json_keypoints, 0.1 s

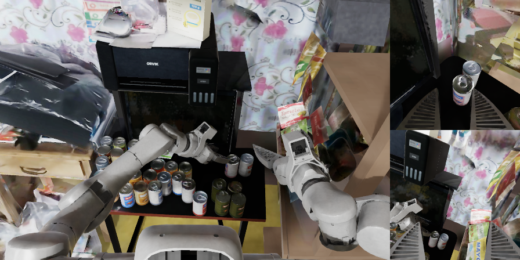R 434 -237 436, 93 5 -36, 16 -94 29, 119. L 679 -122 114, 43 -60 -68, -81 -58 0, 61. Camera -180 -1 1040, 73 -1 -68, 0 -100 2
{"right": {"points": [321.8, -243.2, 479.0, 422.3, -171.8, 415.6, 444.9, -302.7, 456.2]}, "left": {"points": [627.7, -50.0, 195.9, 645.9, -145.2, 114.3, 711.9, -98.2, 114.5]}}

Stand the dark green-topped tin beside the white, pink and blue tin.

{"left": {"points": [620.6, -10.6, 190.8, 638.4, -106.4, 109.9, 704.5, -60.1, 109.9]}}
